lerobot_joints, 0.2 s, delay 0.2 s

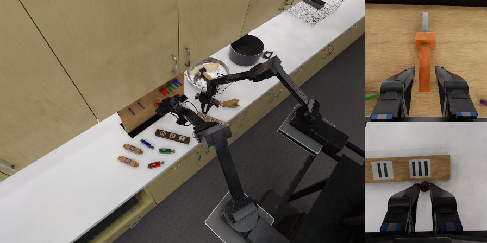R joints 14 57 -15 -155 -54 71, 473 -118 32, -10 32 -94, 96 27 -1, 15. L joints -22 50 -19 47 17 123, 647 78 164, 73 -7 -68, 9 100 0, 31. Camera 85 525 1132, 35 -39 -86, -75 -67 0
{"right_j1.pos": 13.8, "right_j2.pos": 56.6, "right_j3.pos": -15.3, "right_j4.pos": -155.2, "right_j5.pos": -53.8, "right_j6.pos": 71.4, "right_grip.pos": 23, "left_j1.pos": -22.1, "left_j2.pos": 49.7, "left_j3.pos": -19.1, "left_j4.pos": 47.0, "left_j5.pos": 17.2, "left_j6.pos": 122.9, "left_grip.pos": 47}

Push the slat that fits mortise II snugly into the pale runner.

{"right_j1.pos": 11.0, "right_j2.pos": 46.0, "right_j3.pos": -6.3, "right_j4.pos": -156.7, "right_j5.pos": -52.8, "right_j6.pos": 57.9, "right_grip.pos": 0, "left_j1.pos": -21.4, "left_j2.pos": 41.3, "left_j3.pos": -6.9, "left_j4.pos": 53.1, "left_j5.pos": 16.5, "left_j6.pos": 105.7, "left_grip.pos": 98}
